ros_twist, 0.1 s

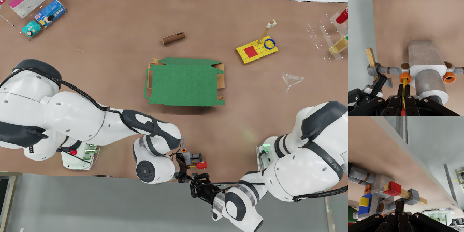R -167 -60 92, 44 67 -60, -84 54 0, 0. L -120 -45 125, 8 -44 -90, 99 14 2, 6. Camera -145 23 1114, 26 0 -96, 5 -100 1

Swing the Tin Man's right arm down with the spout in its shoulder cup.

right_twist: {linear: {x: 0.020, y: -0.002, z: -0.058}, angular: {x: 0.00, y: 0.00, z: 0.00}}
right_gripper: {position: 0.000}
left_twist: {linear: {x: 0.000, y: 0.000, z: 0.000}, angular: {x: 0.00, y: 0.00, z: 0.00}}
left_gripper: {position: 0.000}
